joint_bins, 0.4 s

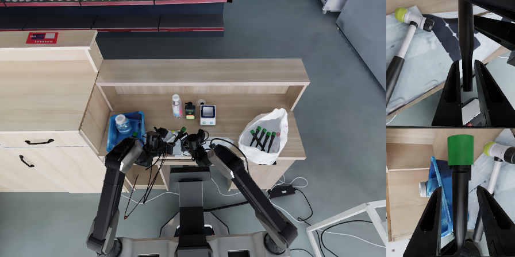R joints 39 157 -93 -51 -10 78, 521 52 128, 82 47 -34, -20 -32 -93, 34. L joints -22 136 -61 -44 -17 -4, 469 94 126, 58 -57 -59, -51 -81 28, 14. Camera -114 -12 1153, 55 0 -83, -3 -100 -2

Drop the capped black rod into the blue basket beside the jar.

111 93 196 103 148 109 81 141 121 135 133 119 136 0
